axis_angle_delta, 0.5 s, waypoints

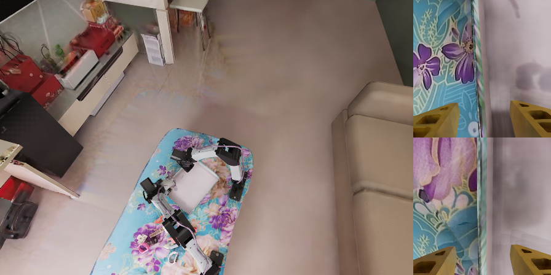R 369 -239 38, 30 -13 -95, -89 31 -32, 43. L 420 -78 41, 6 -64 -77, -89 32 -33, 43. Camera 32 241 1269, 19 -50 -84, -94 -35 0

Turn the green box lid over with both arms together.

right position: -0.1 -0.5 -1.2; rotation: -0.99 0.12 0.00 0.5; gripper: 4.3
left position: 0.6 -0.1 -1.6; rotation: 0.79 -0.06 0.61 2.3
